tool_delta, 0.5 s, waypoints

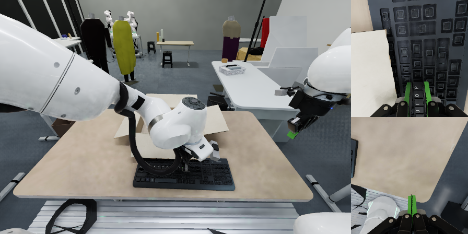R 452 361 366, 0 100 0, 94 0 34, 0. L 49 539 342, 0 100 6, -2 6 -100, 22. Camera 574, 1 61 79, 100 -2 0

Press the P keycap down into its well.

R500500500500500500501 L500500507500500500478
